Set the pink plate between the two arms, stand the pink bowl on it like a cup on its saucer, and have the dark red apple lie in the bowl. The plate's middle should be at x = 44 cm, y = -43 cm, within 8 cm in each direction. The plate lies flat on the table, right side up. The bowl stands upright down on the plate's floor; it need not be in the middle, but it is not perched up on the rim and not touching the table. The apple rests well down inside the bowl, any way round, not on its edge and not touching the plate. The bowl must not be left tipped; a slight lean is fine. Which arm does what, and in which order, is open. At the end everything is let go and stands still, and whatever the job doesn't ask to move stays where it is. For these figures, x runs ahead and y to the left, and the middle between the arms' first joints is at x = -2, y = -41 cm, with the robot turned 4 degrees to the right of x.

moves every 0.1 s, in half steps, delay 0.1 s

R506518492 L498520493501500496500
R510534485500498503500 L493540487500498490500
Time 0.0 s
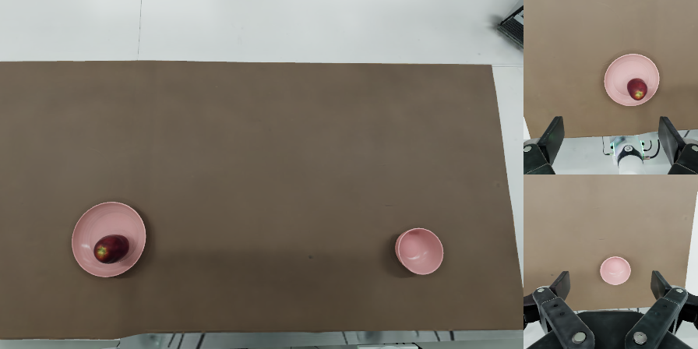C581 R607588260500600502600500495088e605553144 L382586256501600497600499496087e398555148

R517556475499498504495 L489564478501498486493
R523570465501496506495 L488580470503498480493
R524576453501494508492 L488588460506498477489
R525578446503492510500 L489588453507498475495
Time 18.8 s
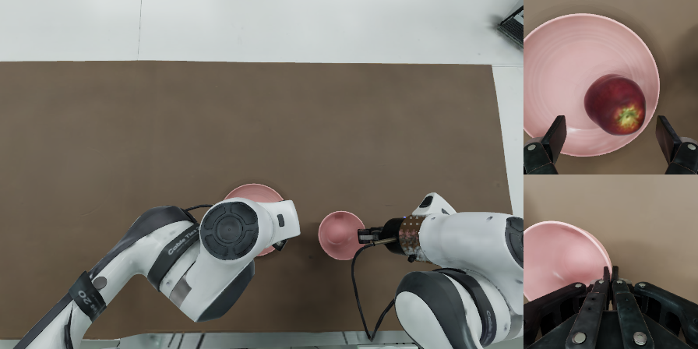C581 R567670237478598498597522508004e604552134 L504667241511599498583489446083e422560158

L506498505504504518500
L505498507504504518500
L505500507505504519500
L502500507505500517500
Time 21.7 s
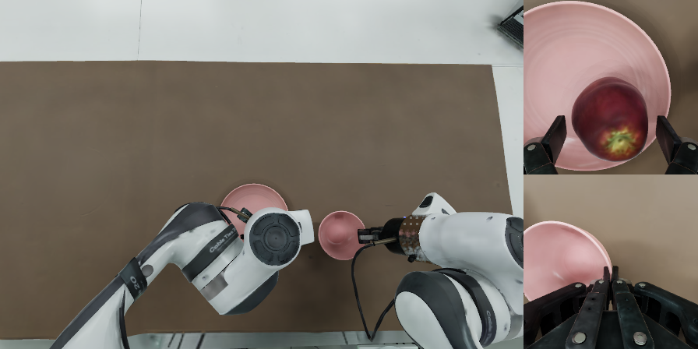C581 R567670237478598498597522508004e604552134 L505678239498600499581501441083e427564163

L500520503
L499510502
L499508502504498495500
L497506500502498497460
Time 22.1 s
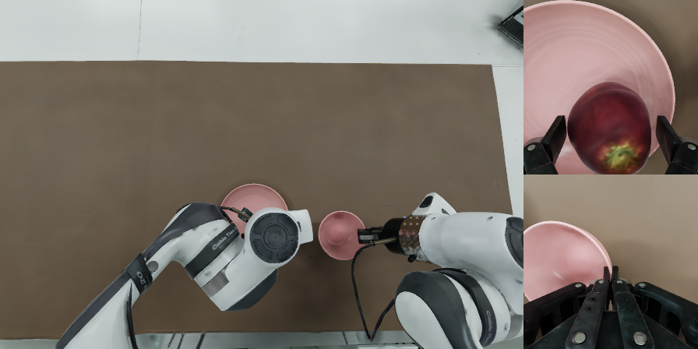C581 R567670237478598498597522508004e604552134 L505680239499600499581501442083e428565164

L497504500502498497460
L497504500502498497460
L498504499502500497460
L498504499502500497460
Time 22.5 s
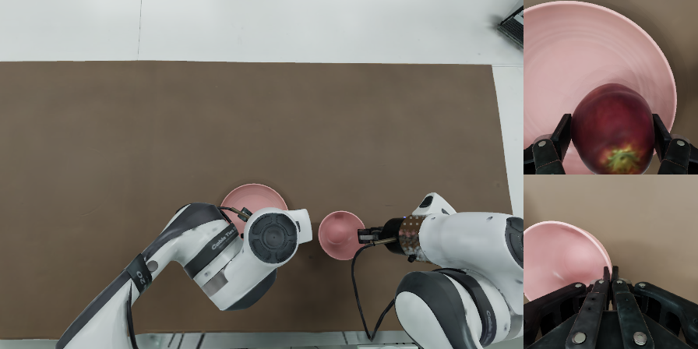C581 R567670237478598498597522508004e604552134 L505681239499600499581501442073e427565164

L498504499502500497460
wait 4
L498482499
L497462498
L480434499
L462406500
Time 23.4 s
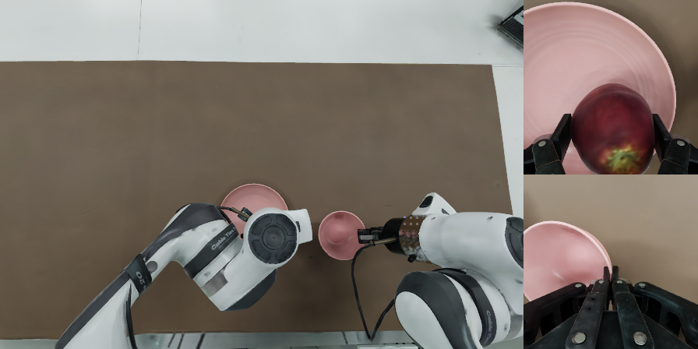C581 R567670237478598498597522508004e604552134 L505679240499600500581501442073e426564163

L437402499
L420406495
L412422492
L409434486494504498490
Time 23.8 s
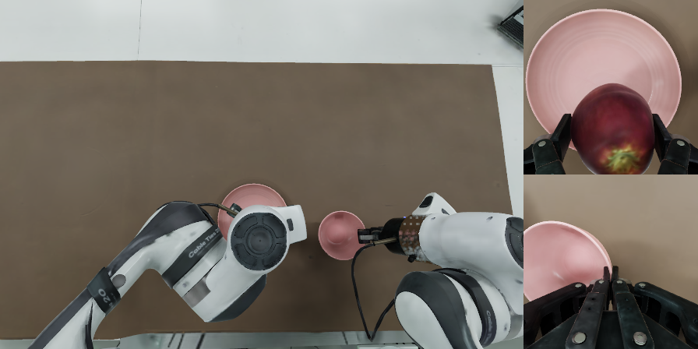C581 R567670237478598498597522508004e604552134 L497667243499600503582503443073e422561158

L411440483494504498490
L412442482494504498490
L415440481495504496490
L415440481494504495490
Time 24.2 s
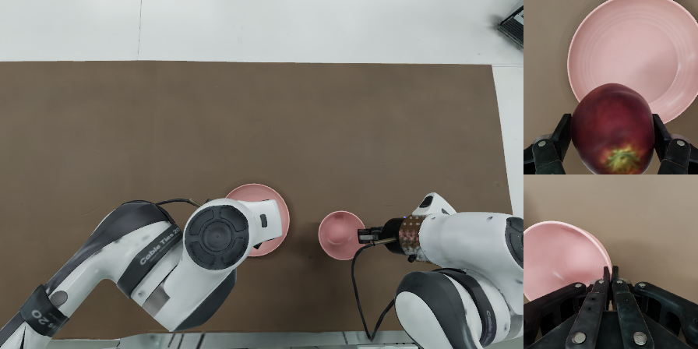C581 R567670237478598498597522508004e604552134 L486660244498600503582504444073e417558152

L415438481494504495490
L415438481494504495490
L427444480497504495490
L435450479497504495490
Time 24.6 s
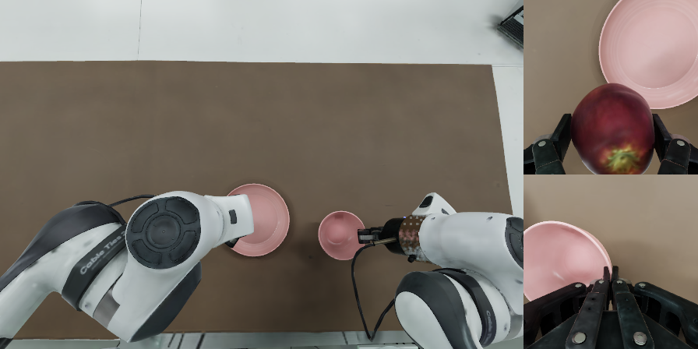C581 R567670237478598498597522508004e604552134 L474653245497600502583503444073e412555147

L457466476497506495490
L477478474494506495490
L490488474494506495490
L496492476494506495490
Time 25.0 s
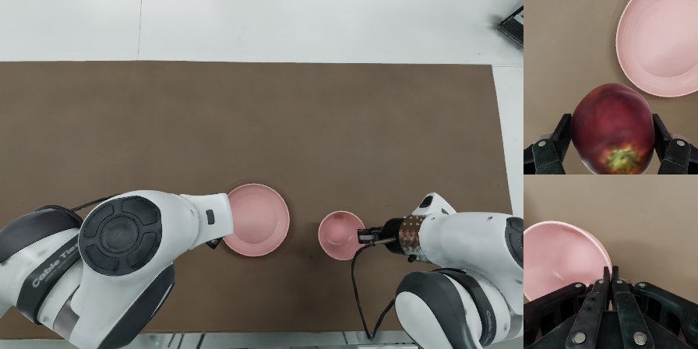C581 R567670237478598498597522508004e604552134 L468648245497600503583504444073e410554143

L499492479494506495490
L499490479495504493490
L499490479495504493490
L498490480495504493490
L498490480495506493490
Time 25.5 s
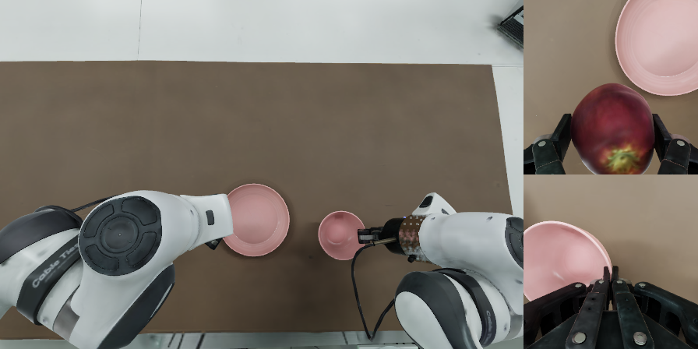C581 R567670237478598498597522508004e604552134 L468649245497600502583503444073e409554143

L498490480497506495490
L498490480497506495490
L498490480497504495490
L496490482497504495490
L496490482497504495490
L496490482497504495490
L496490482497504495490
L496488482497504495490
L496490482497504495490
L496490486
L497494488
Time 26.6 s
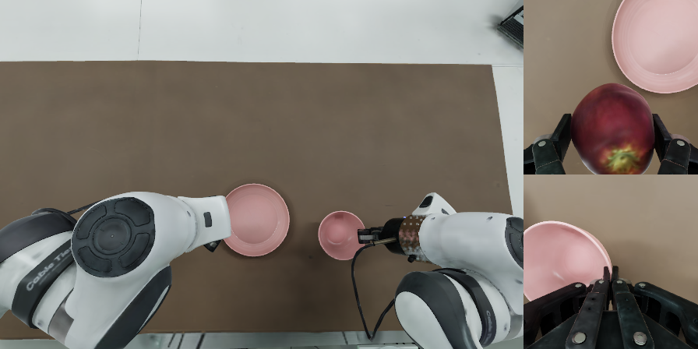C581 R567670237478598498597522508004e604552134 L468648244499600502582502443073e409554142

L497496490
L499496492
L499496492
L499496492
L499496492
R482500504 L499496492
R461500507 L499496492
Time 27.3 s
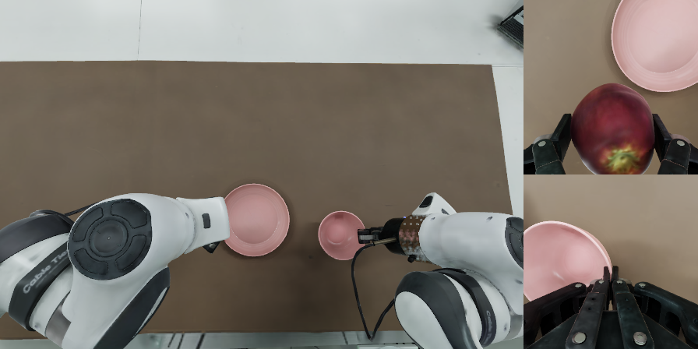C581 R567670237478598498597522508004e604552134 L468648243499600501582501443073e409554141

R437500512 L498496493
R418502517 L498496496
R409502522 L500498497
R402506527
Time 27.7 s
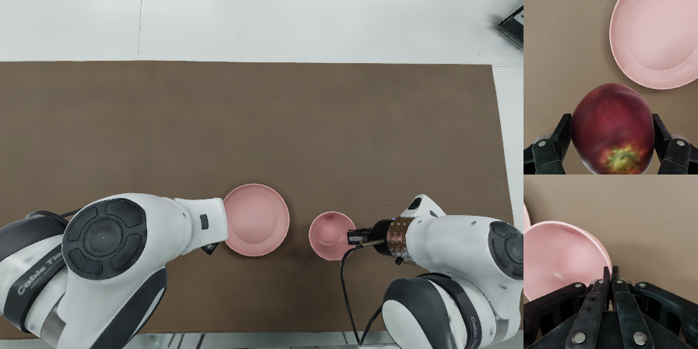C581 R558669237478598499597522508004e603552135 L467647243500600501582500442073e408554141

R401508531
R401510534
R401510534
R401510534
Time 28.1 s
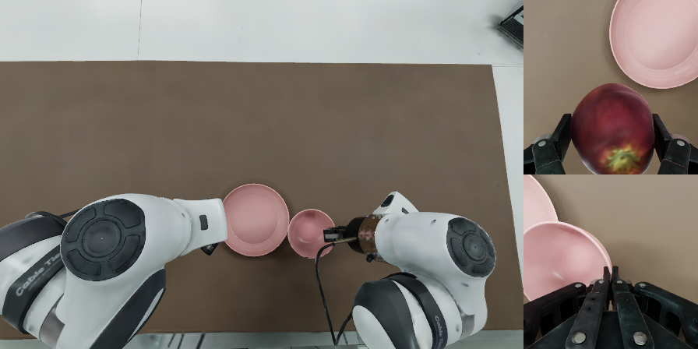C581 R546668239478598499597522508004e600553139 L467647243500600500582500442073e408554141

R400510533
R401510531
R401510531
R403510533
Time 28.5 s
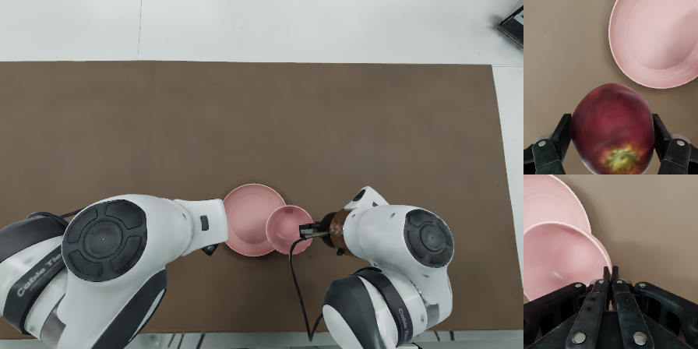C581 R533668241477597499597523508004e596554145 L468647242500600500582500442073e408554141

R404514534
R404516534
R416532535
R427548534
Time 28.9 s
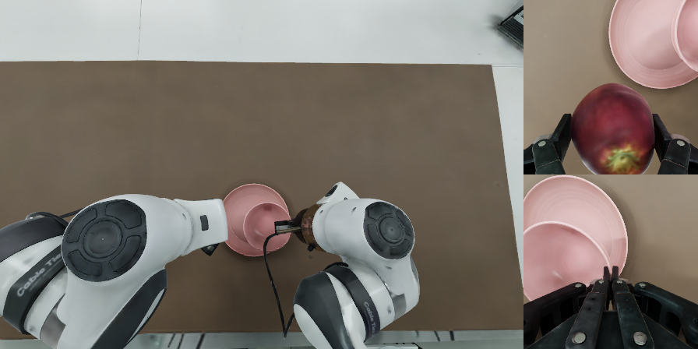C581 R519668242475597498597525507004e592556151 L468647242500600500582500442073e408554141

R454564530502498494497
R474574526502498494497
R490566523501498493497
R496556518501498493497
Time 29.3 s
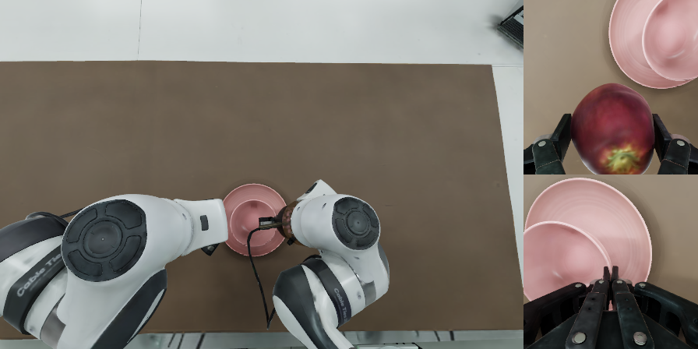C581 R512675244475597498597525506004e588558157 L468647242500600500582500442073e408554141

R498536516501496493497
R498522516502496494497
R496514515502496494497
R496512515502496494497
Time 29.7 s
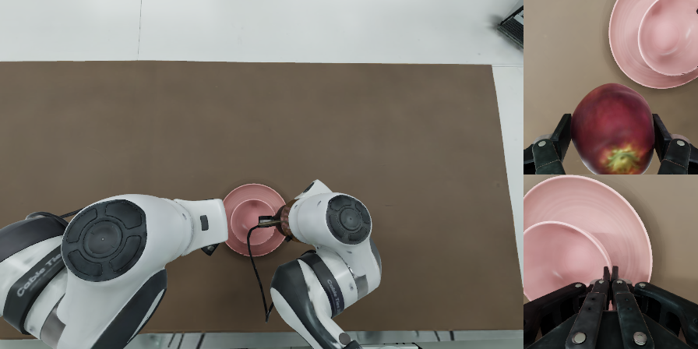C581 R512679245475597497597525506004e587559160 L468647242500600500582500442073e408554141

R497512513502496494523
R497512513502496494523
R497512513502496494523
R497512513502496494510
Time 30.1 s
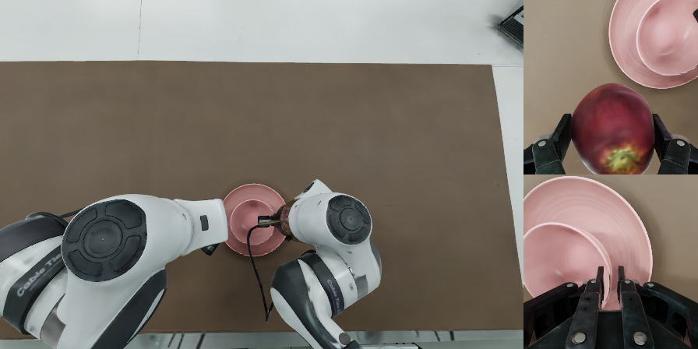C581 R512679245475597498597525506027e587559160 L468647242500600500582500442073e408554141

R497512513502496494500
R496512512501496496500
R497512510
R499510507
